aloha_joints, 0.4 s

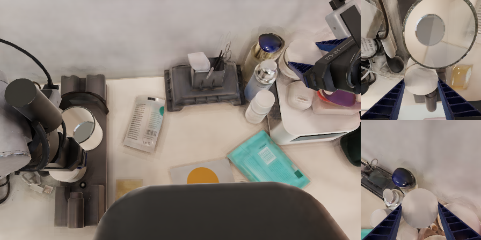R joints 71 -111 -74 -126 -100 29 -88, 419 -248 165, 58 42 -70, 58 -81 0, 63. L joints 49 136 56 -138 104 60 24, 236 220 86, 0 1 -100, -5 -100 -1, 59. Camera 134 -5 741, 27 -1 -96, -3 -100 0
[0.853, 2.370, 0.973, -2.406, 1.822, 1.044, 0.423, 0.57, 1.232, -1.944, -1.283, -2.195, -1.752, 0.509, -1.532, 0.61]

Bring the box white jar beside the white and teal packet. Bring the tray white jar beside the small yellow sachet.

[0.799, 2.332, 1.004, -2.403, 1.894, 1.105, 0.456, 0.44, 1.169, -1.910, -1.345, -2.242, -1.731, 0.628, -1.411, 0.47]
